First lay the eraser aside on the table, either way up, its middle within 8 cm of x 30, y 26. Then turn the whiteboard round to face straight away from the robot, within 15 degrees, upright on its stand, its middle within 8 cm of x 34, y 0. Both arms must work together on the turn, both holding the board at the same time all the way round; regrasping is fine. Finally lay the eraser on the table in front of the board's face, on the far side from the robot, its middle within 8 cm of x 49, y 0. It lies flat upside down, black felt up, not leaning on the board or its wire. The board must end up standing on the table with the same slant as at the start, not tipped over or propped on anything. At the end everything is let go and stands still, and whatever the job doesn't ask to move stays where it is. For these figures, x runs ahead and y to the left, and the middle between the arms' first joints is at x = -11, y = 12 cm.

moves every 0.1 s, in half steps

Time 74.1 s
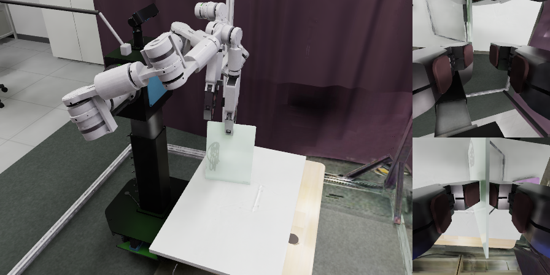C535 R525720580499600505525496597014e471622517 L502703584489593465478463410040e539663668

L500494500
L500494500
L498496501
L498496501
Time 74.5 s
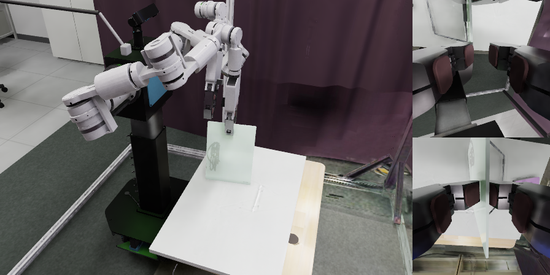C535 R525720580499600505525496597014e472623517 L501702584489593465478463410037e539663668

L500494500
L500496500
hold
Re504510501
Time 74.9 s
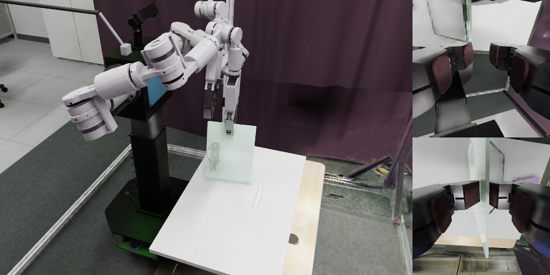C535 R525720580499600505525496597014e472623517 L502701585489593465478463410039e539662668

Re504510501
hold
hold
hold
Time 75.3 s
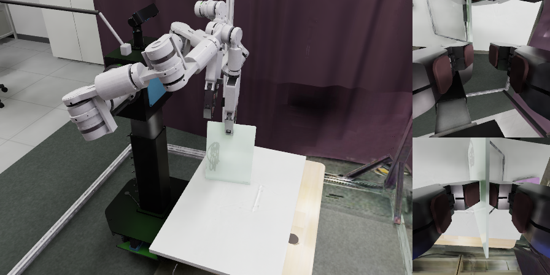C535 R525720580499600505525496597014e472624517 L501701585489593465478463410039e539662668

hold
hold
L512502515503502501500e506502511
L544506558506504504500e523514541
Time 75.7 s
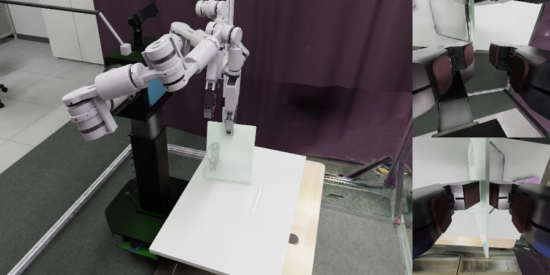C535 R525720580499600505525496597014e472624517 L504701588488593467477465409038e540663672

L581512611508508510500e542532582
L602516654507510512500e551544618
L602516678503512514500e547548636
L591514688500514511500e535544645
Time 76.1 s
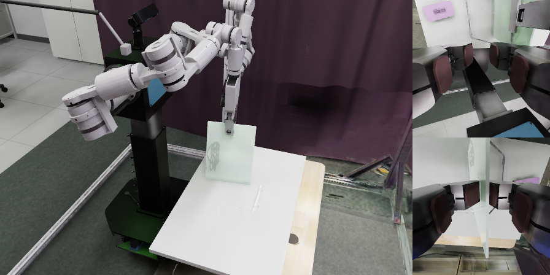C535 R525720580499600505525496597014e472624517 L521704617478593472472466410040e549670691

L572512676498514507500e520536633
L552510643499510504500e509526607
L527504588499506503500e502514565
L512502534e501506527
